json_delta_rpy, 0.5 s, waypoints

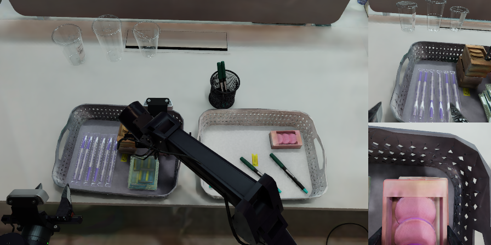R 417 74 71, 47 -1 -88, 1 -100 1, 51. L 230 303 160, 97 0 -25, 1 -100 6, 61. Camera 16 5 870, 49 0 -87, 3 -100 1

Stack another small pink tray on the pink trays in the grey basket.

{"right": {"position": {"x": 2.9, "y": -2.0, "z": 2.5}, "rotation": {"roll": -0.2, "pitch": -0.9, "yaw": -0.5}, "grip": 0.71}, "left": {"position": {"x": 0.0, "y": -0.1, "z": 0.0}, "rotation": {"roll": 0.0, "pitch": 0.0, "yaw": -0.1}, "grip": 0.71}}
